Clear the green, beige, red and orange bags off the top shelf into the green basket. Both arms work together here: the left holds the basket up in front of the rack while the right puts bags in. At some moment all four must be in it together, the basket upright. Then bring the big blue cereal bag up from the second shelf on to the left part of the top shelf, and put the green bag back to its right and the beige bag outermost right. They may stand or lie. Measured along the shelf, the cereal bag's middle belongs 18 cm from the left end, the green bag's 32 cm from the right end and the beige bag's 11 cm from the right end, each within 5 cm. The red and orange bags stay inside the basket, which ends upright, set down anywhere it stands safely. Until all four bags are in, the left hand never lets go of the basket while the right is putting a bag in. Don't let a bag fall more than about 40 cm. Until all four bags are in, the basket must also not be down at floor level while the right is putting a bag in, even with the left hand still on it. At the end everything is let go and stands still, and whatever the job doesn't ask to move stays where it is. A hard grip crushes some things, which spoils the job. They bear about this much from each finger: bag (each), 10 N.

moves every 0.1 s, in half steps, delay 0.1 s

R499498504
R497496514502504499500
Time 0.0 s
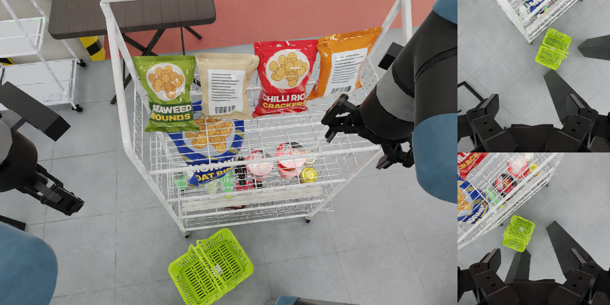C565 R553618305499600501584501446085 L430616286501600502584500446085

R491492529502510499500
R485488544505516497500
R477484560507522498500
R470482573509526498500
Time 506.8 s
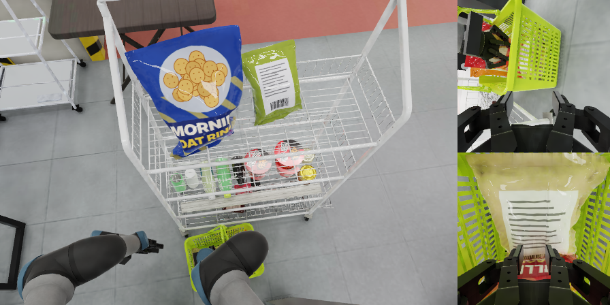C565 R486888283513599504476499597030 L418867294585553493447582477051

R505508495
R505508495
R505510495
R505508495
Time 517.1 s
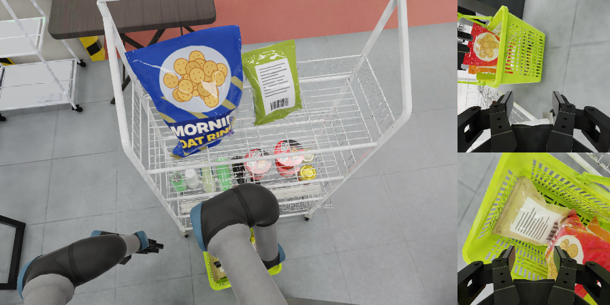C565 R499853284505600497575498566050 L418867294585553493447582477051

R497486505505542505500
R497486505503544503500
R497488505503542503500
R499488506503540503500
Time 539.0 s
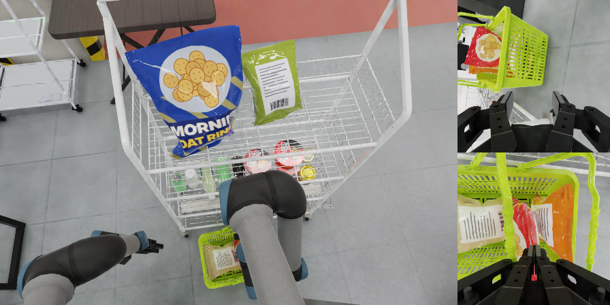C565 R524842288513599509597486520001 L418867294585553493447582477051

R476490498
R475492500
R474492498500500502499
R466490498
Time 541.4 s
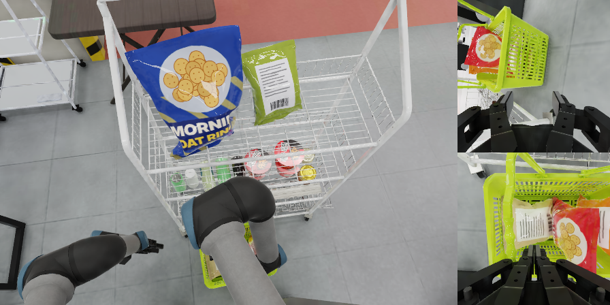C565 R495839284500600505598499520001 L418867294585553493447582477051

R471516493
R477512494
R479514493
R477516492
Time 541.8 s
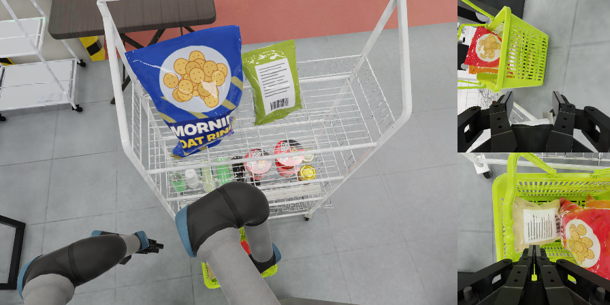C565 R490842284499600505598500520001 L418867294585553493447582477051

R473520493
R471520493
R479516495
R481518493
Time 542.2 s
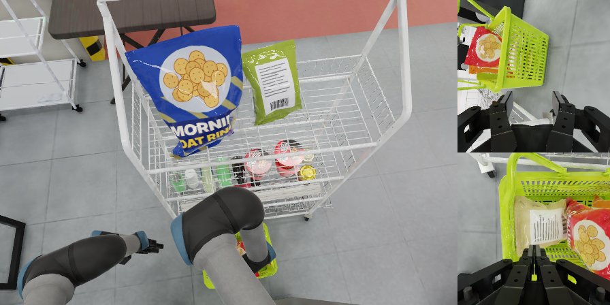C565 R485845283499600505598500520001 L418867294585553493447582477051

R483520496
R477526492
R477526494
R483520494
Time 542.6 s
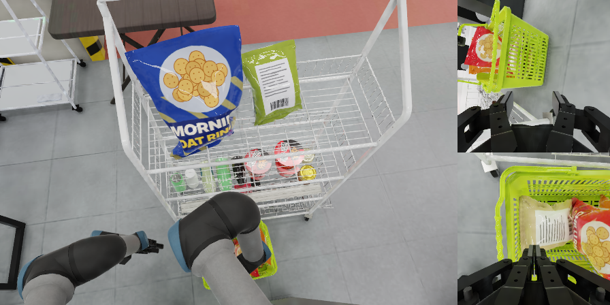C565 R481848283499600505598500520001 L418867294585553493447582477051

R485520494
R485524494
R481530493
R483528494
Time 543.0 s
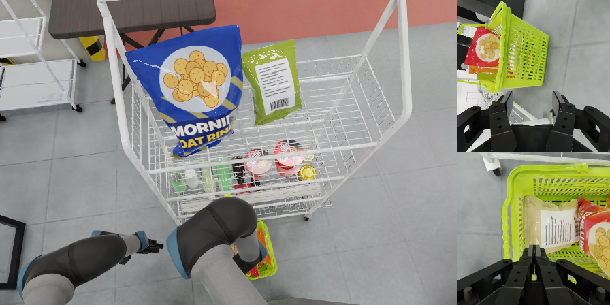C565 R478852282499600505598500520001 L418867294585553493447582477051

R487522495
R491520496
R493520496498498500499
R503506497497498497499
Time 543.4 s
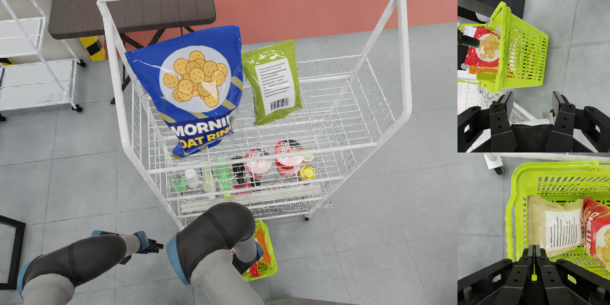C565 R476855282499600505598500520001 L418867294585553493447582477051

R513490499
R520476501497498495499
R520474503
R514478503497498497499
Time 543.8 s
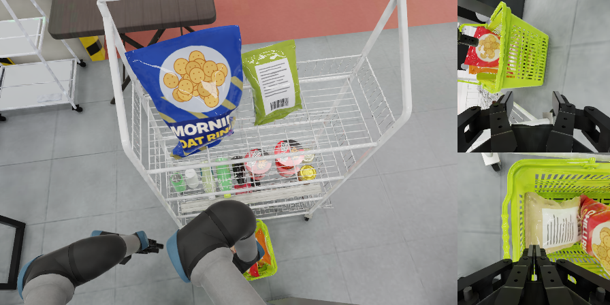C565 R478854281501600503598498522001 L418867294585553493447582477051

R513478505
R515476508497500497499
R513480505
R505490505
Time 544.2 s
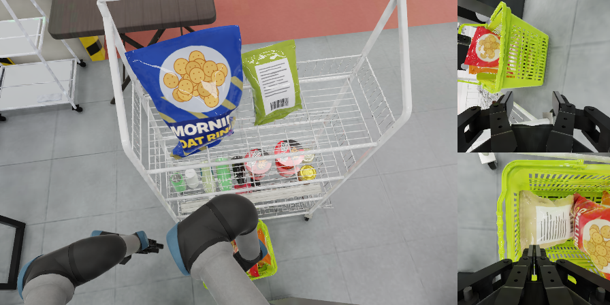C565 R482849282503600501598497522001 L418867294585553493447582477051

hold
R499498504
R497498503
R497498503
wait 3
R512500503500500500521
R524498502500500500521
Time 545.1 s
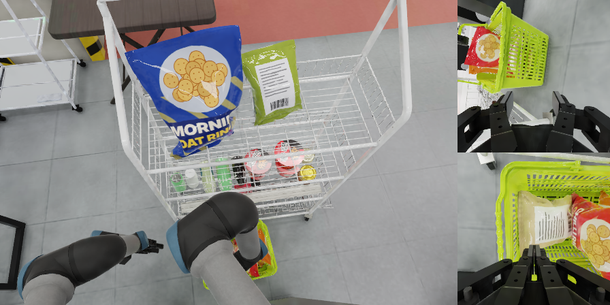C565 R482849282503600501598497522002 L418867294585553493447582477051

R528498503500498500520
R529500499500498500507
R532502497
R538502495
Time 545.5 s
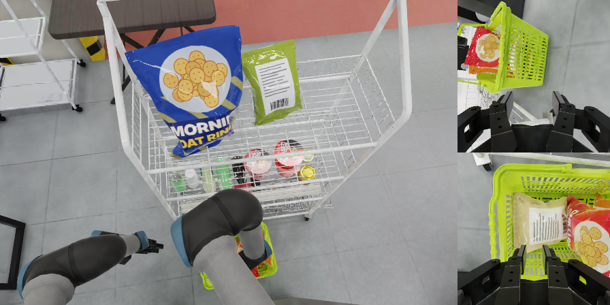C565 R486848284503600501597497523022 L418867294585553493447582477051

R538500495
R538500495
R529502493
R531502493
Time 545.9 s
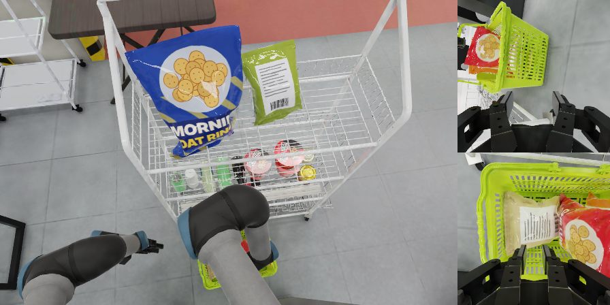C565 R492848284503600501597497523022 L418867294585553493447582477051

R532502494
R538502495
R539502493
R539502493
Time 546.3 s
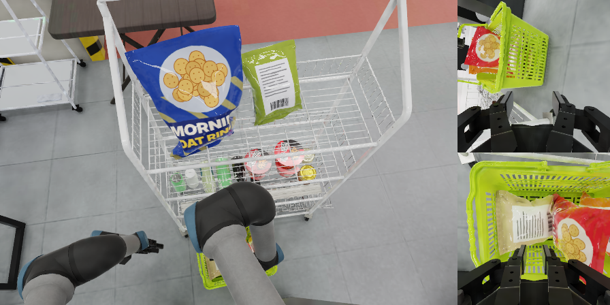C565 R497848285503600501597497523022 L418867294585553493447582477051

R531502493
R529502493
R531500493499498498500
R537500493
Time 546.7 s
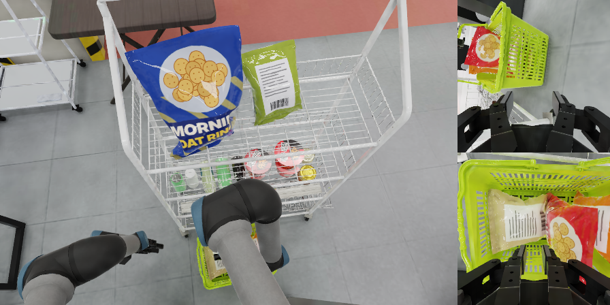C565 R502847285503600502597497523022 L418867294585553493447582477051

R539502493
R539502493
R527502492
R527502492
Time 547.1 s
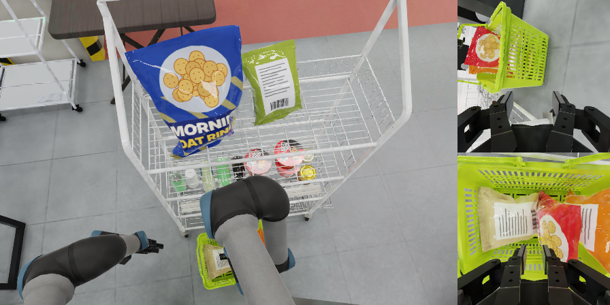C565 R508847286504600501597496524022 L418867294585553493447582477051

R529504493498498501500
R536506495
R536506495
R527504492
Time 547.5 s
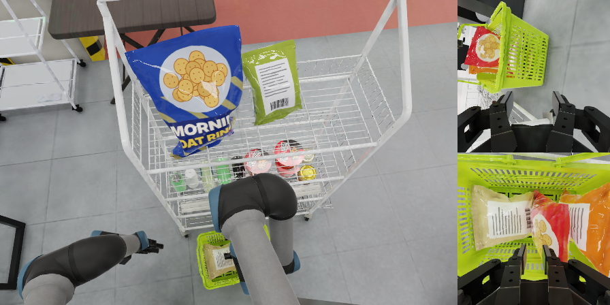C565 R512847286503600501597497525022 L418867294585553493447582477051

R527504490496500501500
R527506492
R531506493496498501500
R527506492
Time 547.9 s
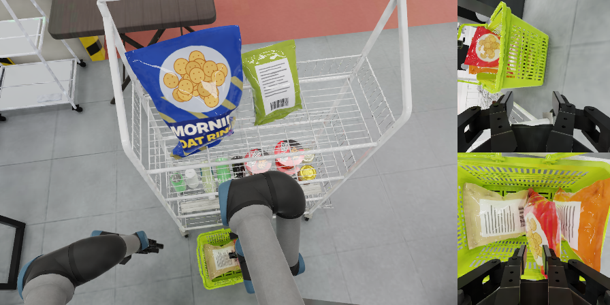C565 R517848287502600500597498525022 L418867294585553493447582477051

R525506492
R523506491
R521504491498498501500
R518504492
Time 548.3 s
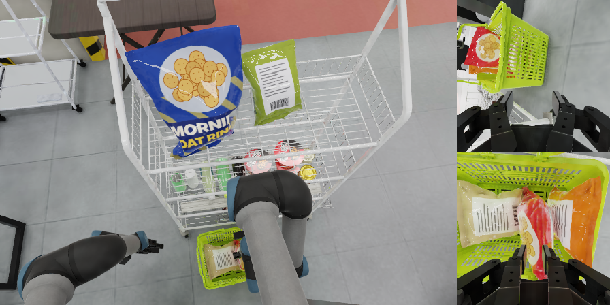C565 R521848287502600499597498526022 L418867294585553493447582477051

R516504492
R515504491
R513504491496500501500
R513504491
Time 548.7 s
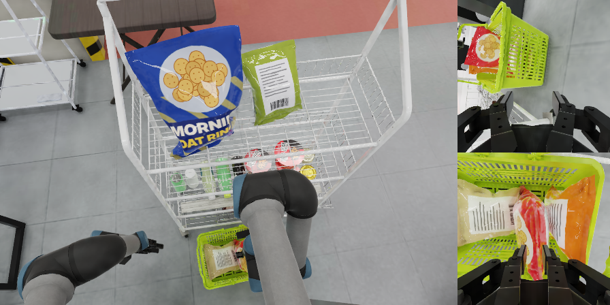C565 R524848287502600499596499526022 L418867294585553493447582477051

R510504492
R510502494
R508504492
R508504492
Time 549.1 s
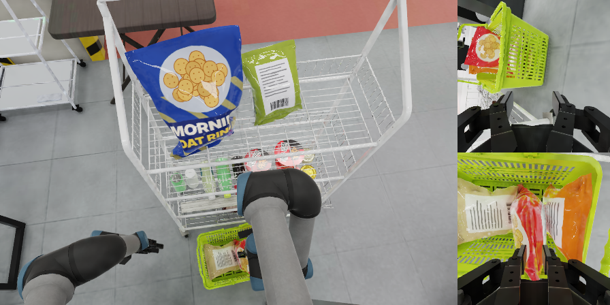C565 R526849287501600498596499526022 L418867294585553493447582477051

R506504491
R506502493
R506502493
R508502492
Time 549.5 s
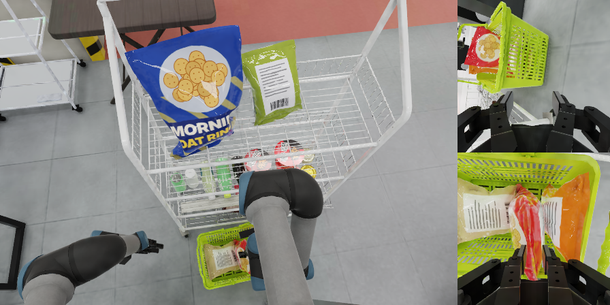C565 R527849287501600498596499526022 L418867294585553493447582477051

R508504492
R506504491
R506504491
R506502491
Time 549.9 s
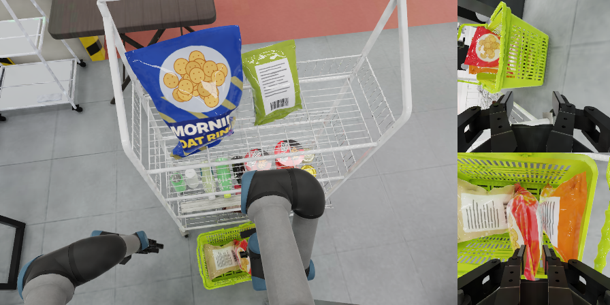C565 R528849287501600498596499526022 L418867294585553493447582477051

R506504491498498500500
R506504491
R506504493
R506502493
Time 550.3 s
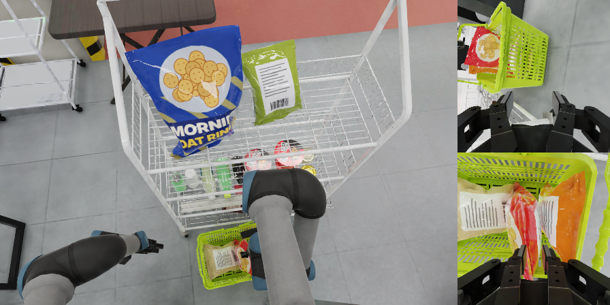C565 R529849287501600497596499527022 L418867294585553493447582477051

R502502492
R502502492
R500502492
R500502492
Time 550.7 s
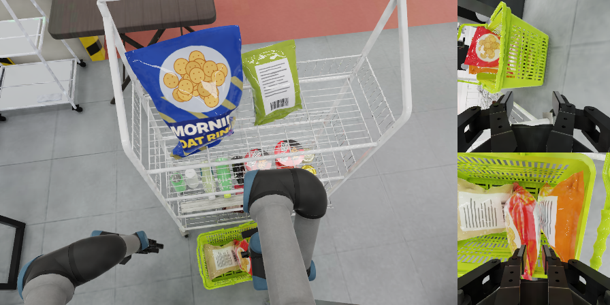C565 R529849287501600497596499527022 L418867294585553493447582477051

R499502494
R501502496
hold
hold
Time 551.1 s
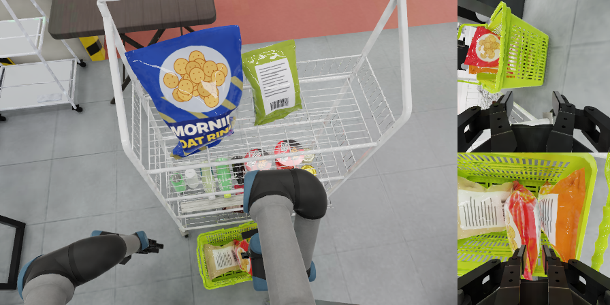C565 R529850286501600497596499527022 L418867294585553493447582477051

hold
hold
R492502500500500498478
R484504500503500495478
R473508500506500493481
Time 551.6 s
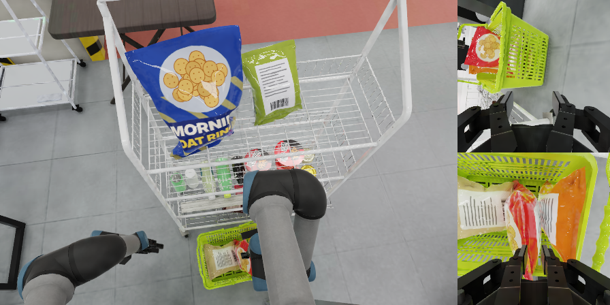C565 R529850286502600497596499527012 L418867294585553493447582477051

R470510503506500491495
R468510503507500489500
R479506503504500493500
R479508503504500493500
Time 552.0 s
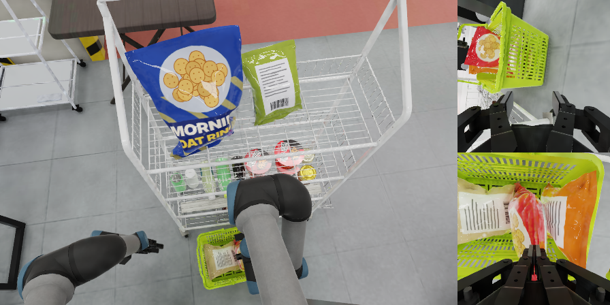C565 R524851286508600500596492527001 L418867294585553493447582477051

R477512502504500491499
R472514503507498489499
R481520503505498489499
R487526503504500491499
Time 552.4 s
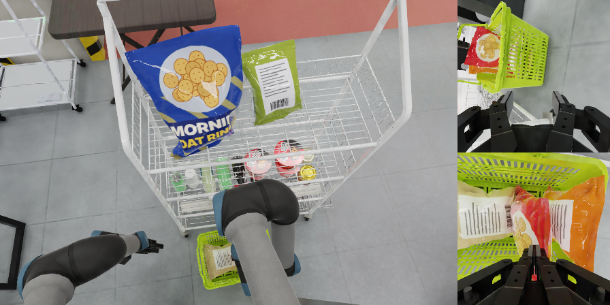C565 R520853286514599503595486527001 L418867294585553493447582477051

R489532501502500490499
R491532502502500490499
R493530502502500490499
R494528501504500493499
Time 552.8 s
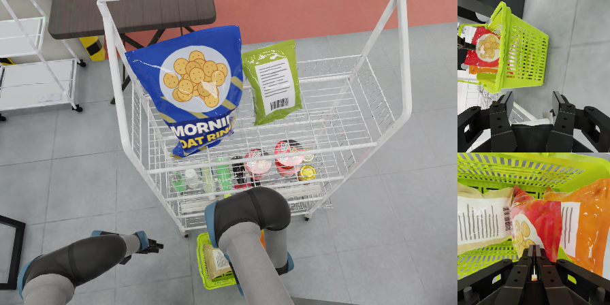C565 R518859287520598505594479527001 L418867294585553493447582477051

R496522501501500494499
R500520502501500494499
R505518503
R503514503
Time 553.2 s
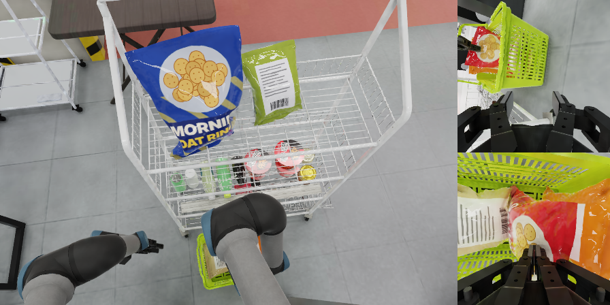C565 R518863287524597507593475526001 L418867294585553493447582477051

R507508504
R511504505
R511504505
R509504504
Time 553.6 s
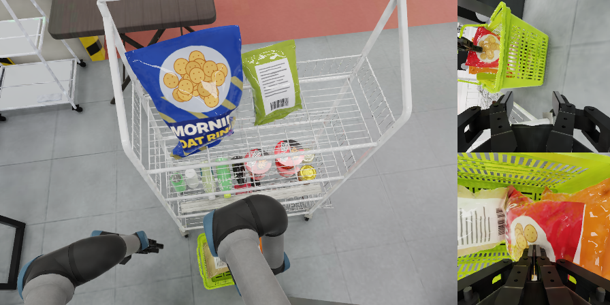C565 R519864288524597507593475526001 L418867294585553493447582477051

R509504506
R511502507
R509502506
R509502504
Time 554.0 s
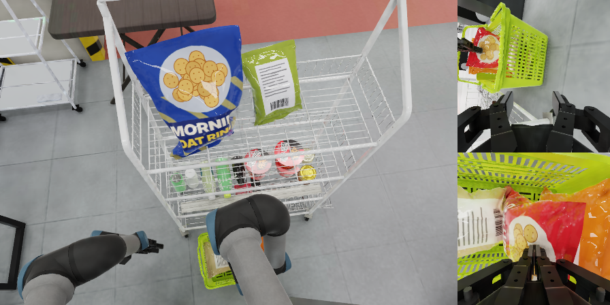C565 R521865288524597507593475526001 L418867294585553493447582477051

R509504504
R507502504
R507502504
R507502504
